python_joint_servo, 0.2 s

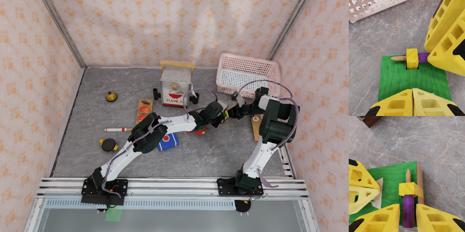R joints -18 112 67 -36 -48 -51, 382 -297 52, 32 67 -67, 67 -65 -34, 16. L joints -55 143 110 -4 -11 -9, 367 -242 48, 56 -57 -60, -70 -71 1, 0. Camera -165 -1 939, 50 -1 -86, 0 -100 1
right.servo_j([-0.307, 1.952, 1.167, -0.630, -0.835, -0.894])
right.gripper.move(0.016)
left.servo_j([-0.961, 2.500, 1.920, -0.066, -0.195, -0.155])
left.gripper.move(0.000)

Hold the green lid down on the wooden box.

right.servo_j([-0.306, 1.948, 1.161, -0.626, -0.835, -0.894])
right.gripper.move(0.028)
left.servo_j([-0.960, 2.504, 1.915, -0.100, -0.193, -0.157])
